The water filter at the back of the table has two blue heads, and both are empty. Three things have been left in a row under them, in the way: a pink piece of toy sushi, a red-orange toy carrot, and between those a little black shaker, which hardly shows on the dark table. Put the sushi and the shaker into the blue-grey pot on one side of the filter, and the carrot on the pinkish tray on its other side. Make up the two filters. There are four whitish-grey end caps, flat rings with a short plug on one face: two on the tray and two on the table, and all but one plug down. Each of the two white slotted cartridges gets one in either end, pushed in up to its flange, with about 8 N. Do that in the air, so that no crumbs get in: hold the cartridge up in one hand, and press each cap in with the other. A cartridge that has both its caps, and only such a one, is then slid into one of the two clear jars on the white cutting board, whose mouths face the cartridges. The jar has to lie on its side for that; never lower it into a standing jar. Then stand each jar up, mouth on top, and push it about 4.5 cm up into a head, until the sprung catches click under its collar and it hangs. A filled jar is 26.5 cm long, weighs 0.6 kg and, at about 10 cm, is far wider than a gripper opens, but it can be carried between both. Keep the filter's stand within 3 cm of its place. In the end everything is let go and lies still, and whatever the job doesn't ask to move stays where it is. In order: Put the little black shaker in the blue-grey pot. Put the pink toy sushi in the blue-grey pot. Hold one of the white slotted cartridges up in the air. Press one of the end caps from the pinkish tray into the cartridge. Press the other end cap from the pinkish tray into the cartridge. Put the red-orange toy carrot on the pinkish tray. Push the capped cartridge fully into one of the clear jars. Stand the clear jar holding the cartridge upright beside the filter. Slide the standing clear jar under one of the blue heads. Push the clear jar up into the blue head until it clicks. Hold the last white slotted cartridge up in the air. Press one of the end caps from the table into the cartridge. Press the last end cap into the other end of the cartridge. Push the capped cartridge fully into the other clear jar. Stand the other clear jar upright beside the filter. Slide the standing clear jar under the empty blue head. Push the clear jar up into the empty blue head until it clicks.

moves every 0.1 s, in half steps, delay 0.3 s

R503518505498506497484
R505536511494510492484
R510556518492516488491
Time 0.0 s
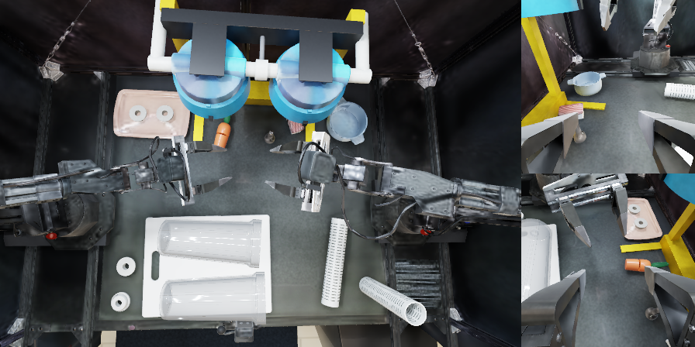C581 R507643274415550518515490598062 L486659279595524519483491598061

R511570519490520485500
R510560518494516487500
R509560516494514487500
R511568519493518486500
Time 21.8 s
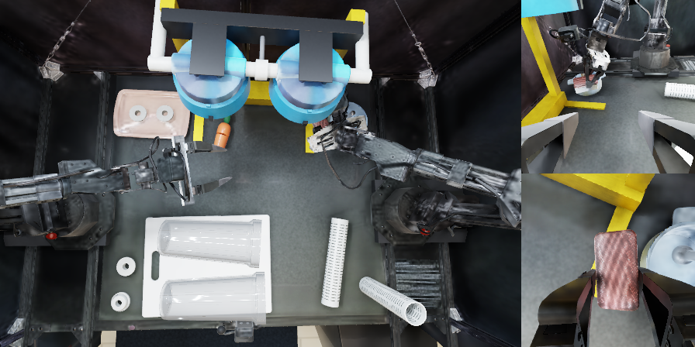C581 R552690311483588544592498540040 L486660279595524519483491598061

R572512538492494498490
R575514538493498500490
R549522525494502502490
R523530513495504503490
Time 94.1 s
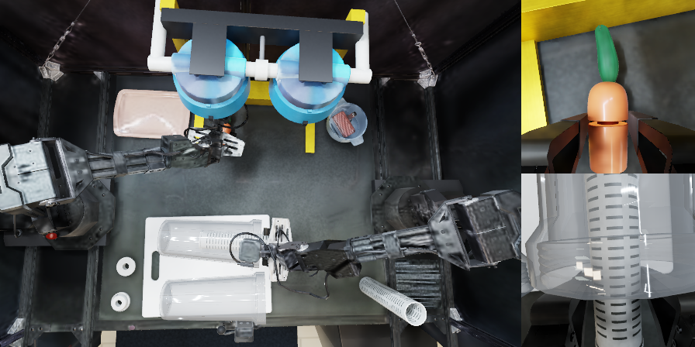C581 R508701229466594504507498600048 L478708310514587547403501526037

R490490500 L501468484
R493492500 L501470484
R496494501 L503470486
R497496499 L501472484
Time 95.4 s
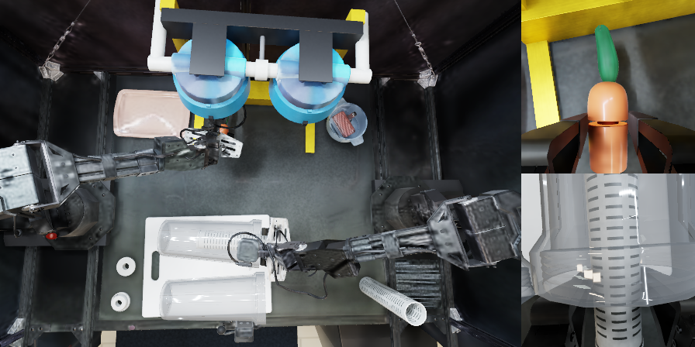C581 R507701229465594504507499600048 L477702308513587547403501525037

hold
hold
hold
hold
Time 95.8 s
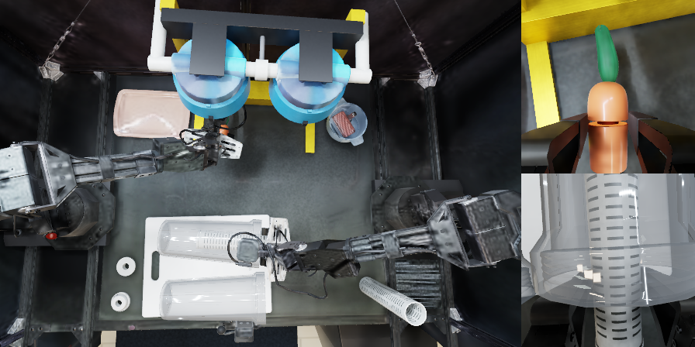C581 R507700229465593504507499600048 L477702307514587547403501526037

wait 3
R501502502500500500514 L476496497497504502490
R501502502500500500514 L451496492493510505490
R500500500500500500511 L432492493489512502490
L421490498489510502490
R503504501 L414490498488510503490
L441496499491504501490
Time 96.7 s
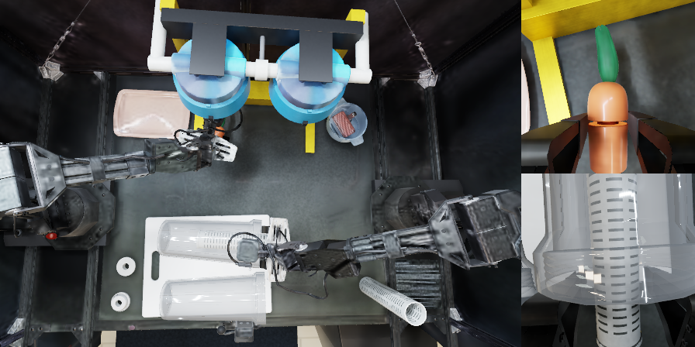C581 R506700229464593504507499600060 L471701305515589543406500533036

R503500501 L443498502491506501490
R504498499 L432498503489514502490
R506498501 L425496508489514502490
R514476500 L421500515491516501490
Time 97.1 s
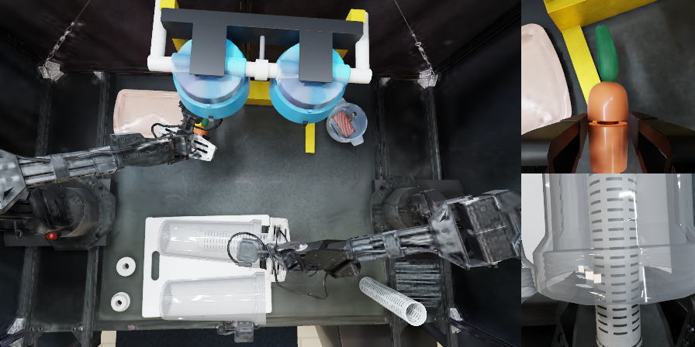C581 R506700229464593504507499600060 L459699304516591538408500540036

R526458499 L421502520493520500490
R529460500 L436504520494516499490
R545464496501500504465 L442506528496518498490
R563464493501498512465 L439510532496524498490
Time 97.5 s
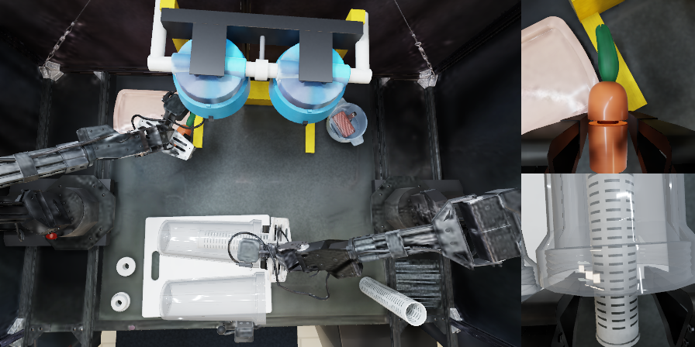C581 R507696230463593504508499600060 L446697306519593531416500554036

R553474493501498509478 L453508530496514498490
R560488493503496515495 L457508529498510497490
R574500498505498521500 L459508526498516497490
R574502495504496524500 L457508529498516497490
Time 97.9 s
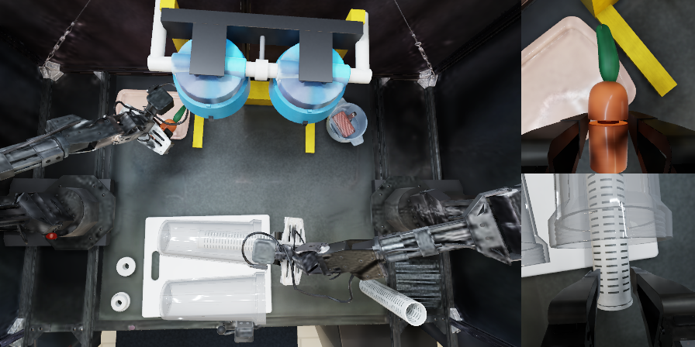C581 R515688229458591503508500600027 L436697311524593527425500566036

R573510493507490524500 L447510536498518494490
R574520498509488528500 L439510539498524494490
R559534498515484526500 L430510546498526494490
R544546497520478522500 L427512545498528494490
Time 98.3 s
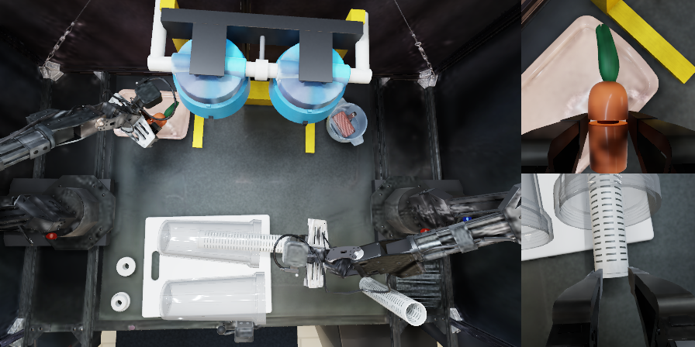C581 R526686229444583505510501600026 L429697315529593524438499578036

R526540499519480514500 L451510534498516494490
R520550501522478511500 L461514532498510494490
R516562506525480512500 L465524531498514494490
R505564504529478517500 L471538525499508496490
